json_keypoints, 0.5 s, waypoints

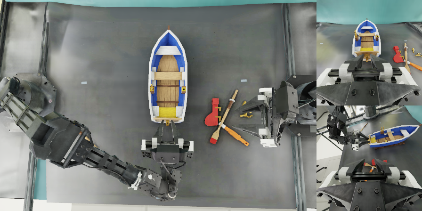R -63 -205 139, -1 86 -51, 98 -9 -17, 34. L -73 -12 64, 94 -1 -35, -1 -100 -1, 22. Camera -149 -8 816, 18 3 -98, 2 -100 -3
{"right": {"points": [-61.8, -307.8, 200.3, -89.4, -202.2, 143.5, -36.4, -207.2, 134.3]}, "left": {"points": [-185.4, -11.3, 106.0, -73.2, -32.9, 63.9, -72.7, 8.9, 64.3]}}

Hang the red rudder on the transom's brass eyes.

{"right": {"points": [-33.5, -299.2, 188.5, -64.9, -191.4, 138.3, -19.1, -204.4, 111.3]}, "left": {"points": [-204.4, -0.4, 134.2, -93.1, -26.6, 91.9, -90.4, 15.8, 94.3]}}
